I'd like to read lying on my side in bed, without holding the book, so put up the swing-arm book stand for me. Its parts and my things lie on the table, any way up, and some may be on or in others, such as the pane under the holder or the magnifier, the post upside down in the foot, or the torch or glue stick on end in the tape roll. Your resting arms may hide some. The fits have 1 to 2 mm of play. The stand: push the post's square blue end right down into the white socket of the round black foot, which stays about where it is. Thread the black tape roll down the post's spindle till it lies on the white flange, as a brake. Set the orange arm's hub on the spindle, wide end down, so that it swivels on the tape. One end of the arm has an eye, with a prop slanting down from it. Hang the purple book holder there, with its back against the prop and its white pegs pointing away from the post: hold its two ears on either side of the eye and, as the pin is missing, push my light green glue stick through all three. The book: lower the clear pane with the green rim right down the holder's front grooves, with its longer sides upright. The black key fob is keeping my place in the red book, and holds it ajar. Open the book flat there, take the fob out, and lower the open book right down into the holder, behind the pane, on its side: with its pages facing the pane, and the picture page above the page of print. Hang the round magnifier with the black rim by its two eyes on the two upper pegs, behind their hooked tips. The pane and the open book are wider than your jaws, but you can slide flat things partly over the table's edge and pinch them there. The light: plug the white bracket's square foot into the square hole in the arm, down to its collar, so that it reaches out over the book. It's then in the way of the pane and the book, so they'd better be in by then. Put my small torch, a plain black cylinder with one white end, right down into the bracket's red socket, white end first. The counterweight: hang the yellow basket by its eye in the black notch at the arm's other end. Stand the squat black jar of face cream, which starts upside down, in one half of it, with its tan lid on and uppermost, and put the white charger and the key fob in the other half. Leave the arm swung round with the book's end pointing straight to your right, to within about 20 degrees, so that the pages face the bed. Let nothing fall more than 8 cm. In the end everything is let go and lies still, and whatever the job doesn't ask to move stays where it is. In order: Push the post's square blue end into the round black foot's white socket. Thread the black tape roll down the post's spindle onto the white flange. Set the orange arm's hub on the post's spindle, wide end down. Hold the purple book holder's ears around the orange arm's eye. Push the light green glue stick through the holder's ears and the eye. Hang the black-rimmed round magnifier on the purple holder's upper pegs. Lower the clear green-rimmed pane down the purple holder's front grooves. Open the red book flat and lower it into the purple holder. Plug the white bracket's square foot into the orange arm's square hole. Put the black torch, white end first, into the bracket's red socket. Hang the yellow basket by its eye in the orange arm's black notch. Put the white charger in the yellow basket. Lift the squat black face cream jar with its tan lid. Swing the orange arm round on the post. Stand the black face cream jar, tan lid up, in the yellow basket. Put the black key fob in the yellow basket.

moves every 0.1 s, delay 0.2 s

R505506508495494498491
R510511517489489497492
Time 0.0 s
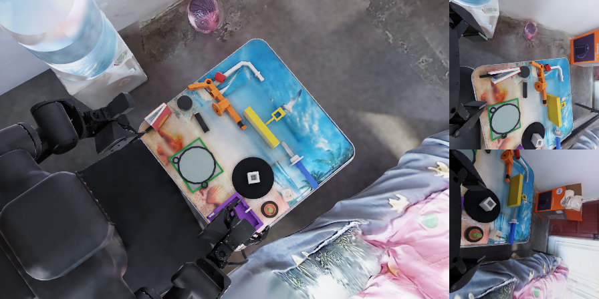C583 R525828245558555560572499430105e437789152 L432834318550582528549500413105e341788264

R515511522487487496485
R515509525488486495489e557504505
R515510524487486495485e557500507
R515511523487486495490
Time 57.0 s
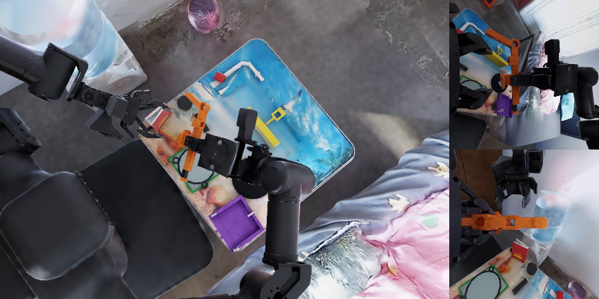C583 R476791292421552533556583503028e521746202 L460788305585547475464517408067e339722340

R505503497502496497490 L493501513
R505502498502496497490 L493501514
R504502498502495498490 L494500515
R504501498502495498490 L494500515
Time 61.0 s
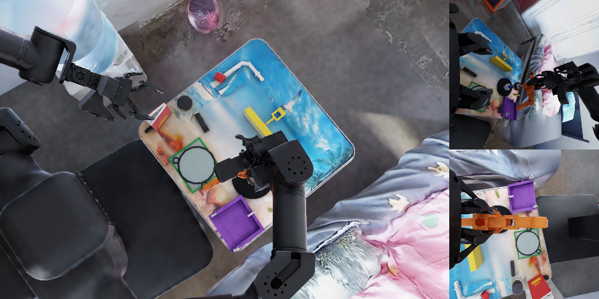C583 R516810274483598488455504589028e523731204 L455788316584548475464516408067e339710339

R509502496504492496490
R507502498503493497490
R507502498503494497490
R507502498503494497490
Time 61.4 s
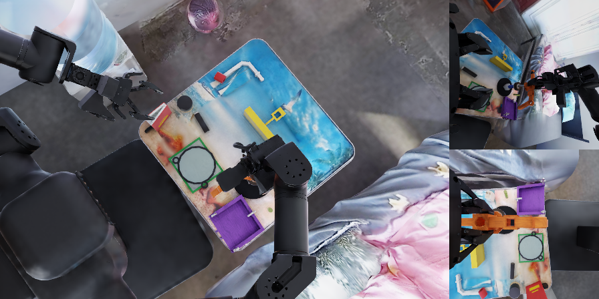C583 R519811273489599491444501583028e524730203 L455788316584548475464516408067e339710339

R506501498503495498490
R506501498502495498490
R506501498502495497490
R506501499502496498490
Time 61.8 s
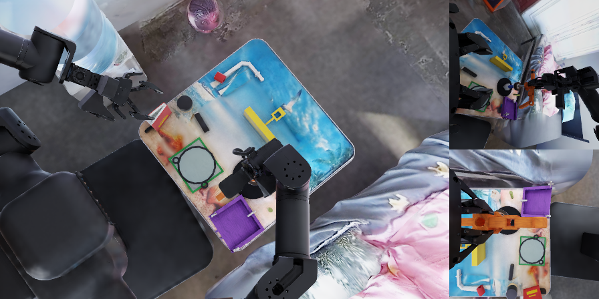C583 R521812272493600494437500578028e524730202 L455788316584548475464516408067e339710339

R505500499503495498490
R506501499503495497490
R506501498502495498490
R505501498502495498490
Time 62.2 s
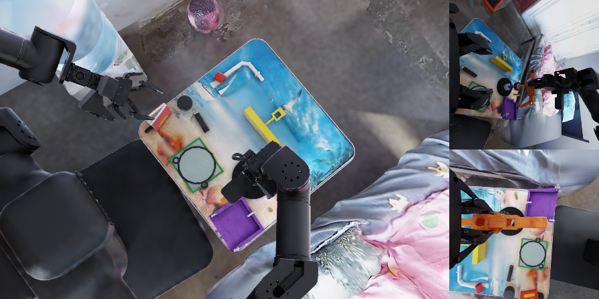C583 R522812272496600497432499573028e524730201 L455788316584548475464516408067e339710339

R507501498503495497490e501504494
R506501498503495498490e501505494
R502502499
hold
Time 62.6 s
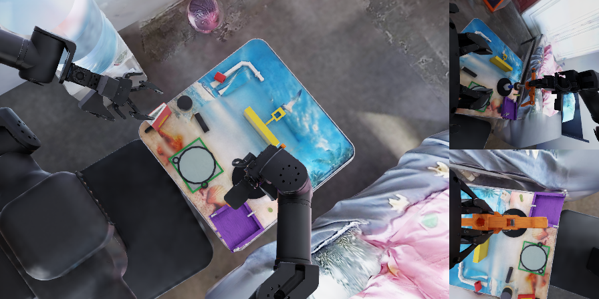C583 R524813271499600501426499567028e524730200 L455788316584548475464516408067e339710339

hold
hold
R502503499499501499490
R502505499
R501507499
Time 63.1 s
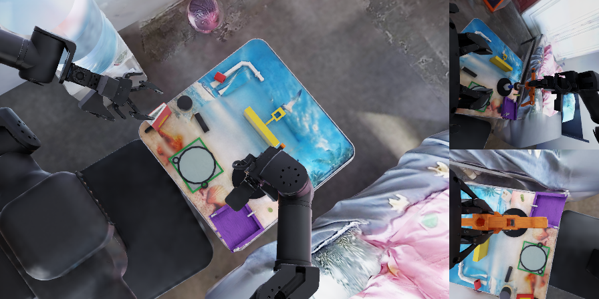C583 R525813271499600501426499567028e524731199 L455788316584548475464516408067e339710339

R500508499
R499508500
R499508500
R499509500
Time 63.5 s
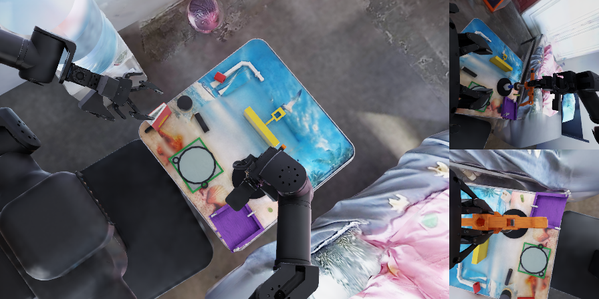C583 R525816271500600501426500568028e524732200 L455788316584548475464516408067e339710339

R500510499
R500510499
R500510500
R499511500
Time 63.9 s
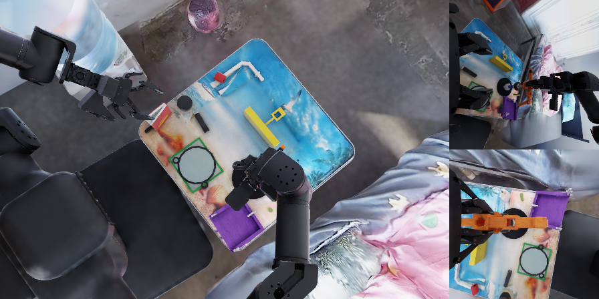C583 R525819271500600501426499568028e524734200 L455788316584548475464516408067e339710339

R499511500
R499512499
R499512500
R499512499
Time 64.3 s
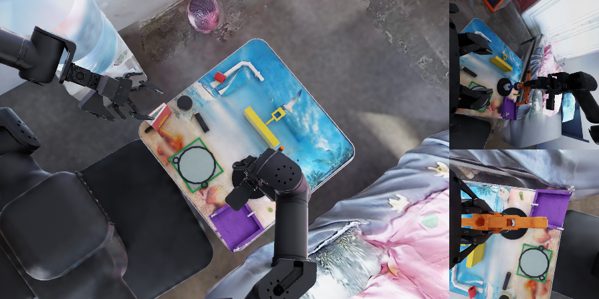C583 R525824271500600501426499568028e523736201 L455788316584548475464516408067e339710339

R500512499
R500507499
R499506500
R499507501
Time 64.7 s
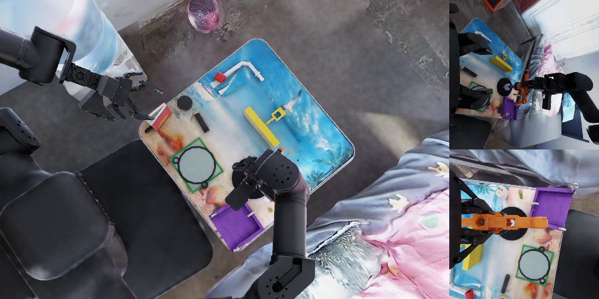C583 R525827271500600501426500568028e523737202 L455788316584548475464516408067e339710339

R500508500
R500508499
R500508499
R499508500
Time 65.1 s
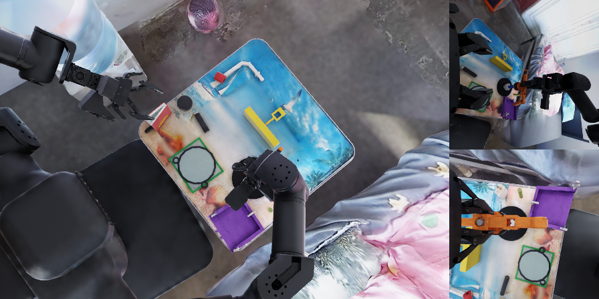C583 R525830271500600501426499568028e522738203 L455788316584548475464516408067e339710339

R499505500
R499502500
R500502499
R500502499
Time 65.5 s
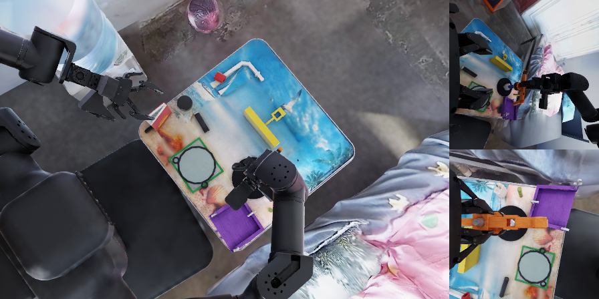C583 R525831271500600501426499568028e522739203 L455788316584548475464516408067e339710339

R499502499
R499502499
R499502499
R499502499
R499502499
R500502499
R500502499
R500502499
R500502499
R500502499500500500519
R500502499500500500519
R499502499499500500516
R500500500500500500505
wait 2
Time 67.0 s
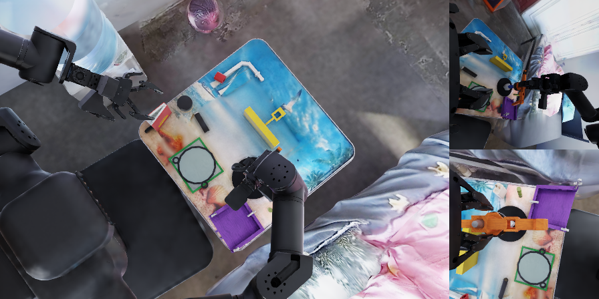C583 R525832271500600500426500568045e522739203 L455788316584548475464516408067e339710339

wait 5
R500490500
R500481500
R501470497501500499500
R502465493
R502475481503501496500
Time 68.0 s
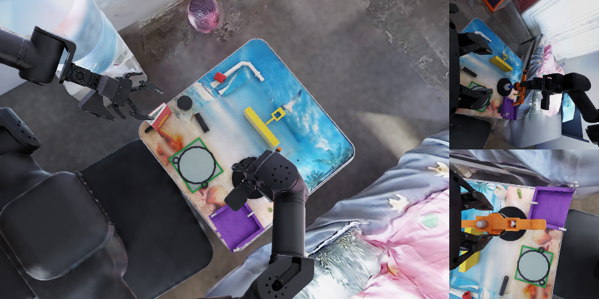C583 R524826270500600500426500568045e523737199 L455788316584548475464516408067e339710339

R501487470505501494500
R498495464505501495500
R495499465506501496508
R492503465506501495508
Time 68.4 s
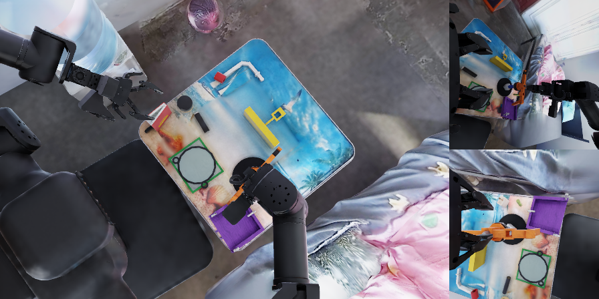C583 R526819260507600506428501569045e524733184 L455788316584548475464516408067e339710339

R490505464506501495506
R486508465506501495506
R485511465506502494505
R483513466506502495500
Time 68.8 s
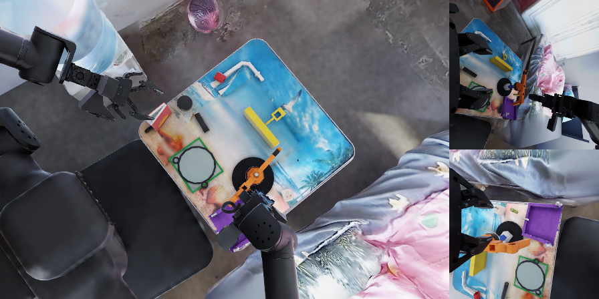C583 R524820246517597515429501571054e521733165 L455788316584548475464516408067e339710339

R481517468506502495505
R480520470506502495500
R477522471505501496500
R476525473505501496500
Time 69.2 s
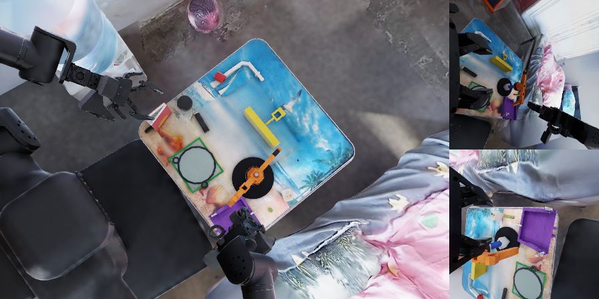C583 R519825235527593525431501573060e514734149 L455788316584548475464516408067e339710339

R474527476505502496500
R473529476504502496500
R472530479504501497500
R472532481504501497500
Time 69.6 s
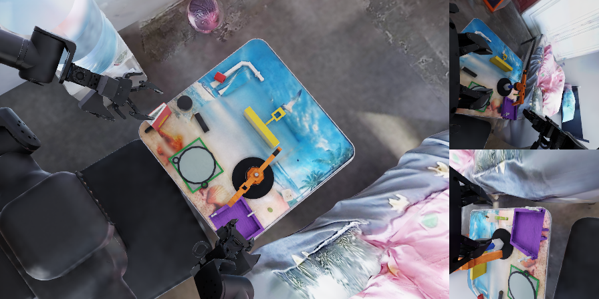C583 R512834227537587533433500574061e508737142 L455788316584548475464516408067e339710339

R473532482503502497500
R472534483503502497500
R472534486503501497500e492530505
R474533487502501498500e490530504
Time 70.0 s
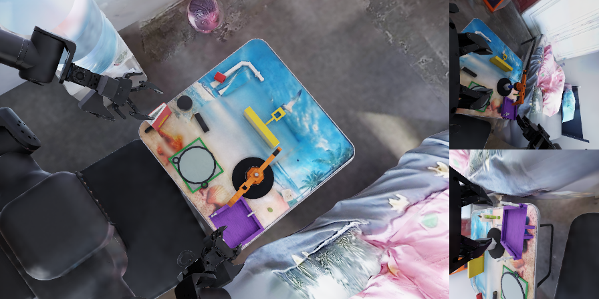C583 R504844223544581539435499576061e506744142 L455788316584548475464516408067e339710339

R482522490
R486518494500500500500
R489516498502500498500
R488516497
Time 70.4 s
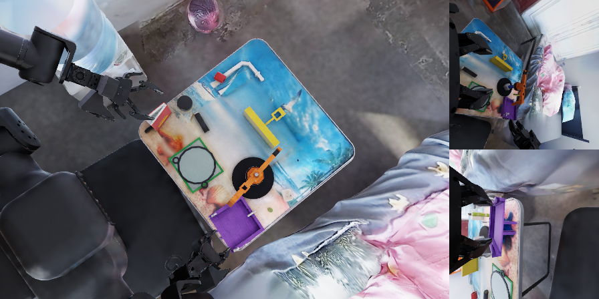C583 R497853220546578541435499576061e504753144 L455788316584548475464516408067e339710339

R489515496500500499500
R492511498
R493509498500501500500
R494508498
